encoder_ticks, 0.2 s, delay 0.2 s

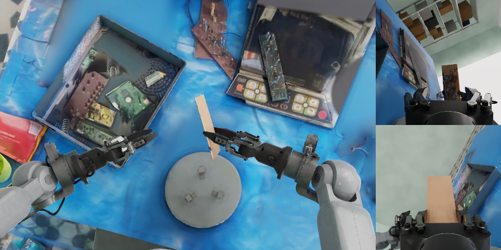R joints 115 -63 -163 75 49 -35 -57, 405 -41 190, 30 94 -17, 41 -28 -87, 58. L joints 59 -42 19 -78 -92 4 45, 383 97 202, 54 -84 -7, -30 -27 92, 77. Camera 115 -20 1451, 23 3 -97, 11 -99 0
3354,1333,194,2903,2604,1646,1402,58,2717,1573,2265,1158,1000,2093,2562,77

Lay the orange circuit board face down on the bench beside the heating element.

3415,1322,186,2845,2457,1681,1359,17,2669,1610,2259,1189,1041,2123,2515,78
